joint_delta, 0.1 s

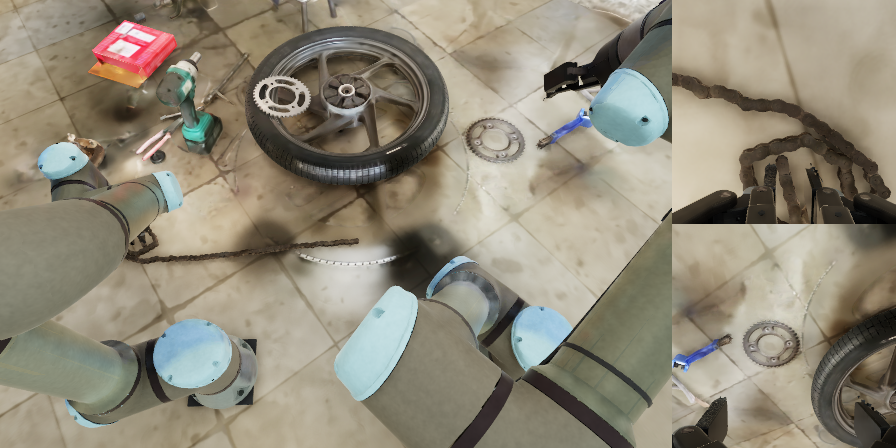R joints 45 -128 110 -96 -71 -40, 372 -368 423, 48 -3 -87, 1 100 -3, 88. L joints 108 -89 135 -137 -90 -357, 317 546 37, -1 1 -100, -27 96 1, 22. Camera -152 45 936, 48 0 -88, -3 -100 -2

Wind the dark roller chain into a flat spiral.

L500511498490500500499
